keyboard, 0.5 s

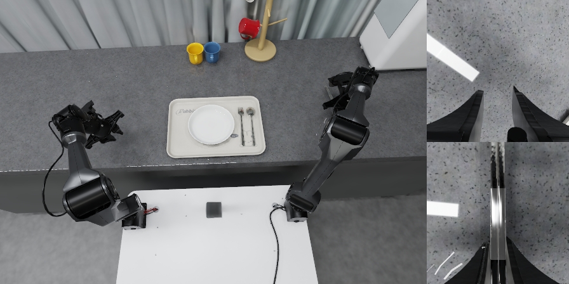R 485 804 556, 10 98 15, 97 -13 18, 12. L -370 758 424, 16 95 26, 72 -29 63, 29. Camera 840, -2 89 46, 100 2 0

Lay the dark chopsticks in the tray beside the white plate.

R> k3 q25 l4 x12
